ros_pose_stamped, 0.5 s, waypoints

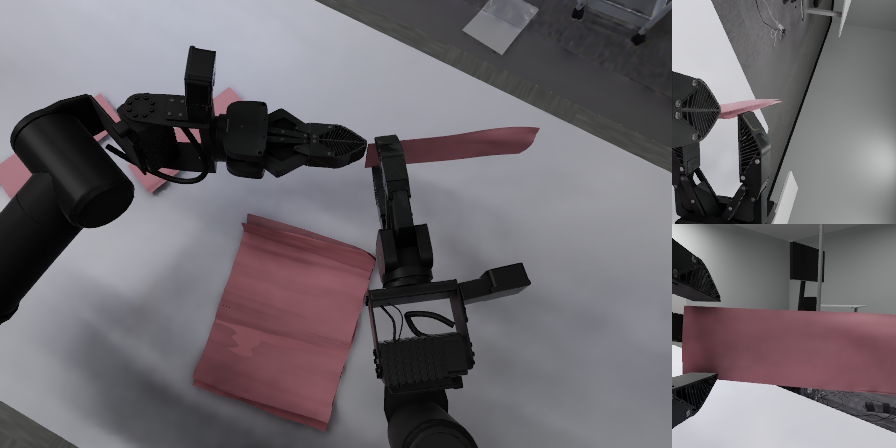R 463 -20 178, 80 56 -22, -18 -12 -98, 66. L 453 15 191, 43 -89 -13, -86 -45 25, 0. Camera 270 -54 748, 15 8 -98, 47 -88 0
right_pose: {position: {x: 0.4633, y: -0.0200, z: 0.1780}, orientation: {x: -0.691, y: 0.360, z: -0.288, w: 0.556}}
right_gripper: {position: 0.0662}
left_pose: {position: {x: 0.4533, y: 0.0152, z: 0.1910}, orientation: {x: 0.683, y: -0.316, z: 0.510, w: 0.417}}
left_gripper: {position: 0.0000}

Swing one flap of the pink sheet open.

right_pose: {position: {x: 0.4640, y: -0.0200, z: 0.1785}, orientation: {x: -0.691, y: 0.360, z: -0.288, w: 0.557}}
right_gripper: {position: 0.0600}
left_pose: {position: {x: 0.4629, y: 0.0230, z: 0.1837}, orientation: {x: 0.704, y: -0.213, z: 0.450, w: 0.506}}
